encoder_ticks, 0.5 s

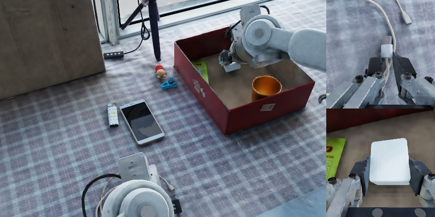R joints -1 51 -37 75 104 -27 55, 714 -295 28, 62 -18 -76, -27 -96 1, 42. L joints 26 -35 35 -130 -110 25 -63, 358 74 12, 40 -29 -87, -23 -95 21, 14. Camera 13 220 719, 63 -27 -72, -40 -92 0
2041,2627,1624,2896,3231,1736,2674,42,2346,1646,2448,566,791,2332,1332,14

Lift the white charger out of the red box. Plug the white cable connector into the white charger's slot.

2052,2624,1604,2896,3243,1748,2670,0,2322,1653,2454,546,765,2325,1315,0
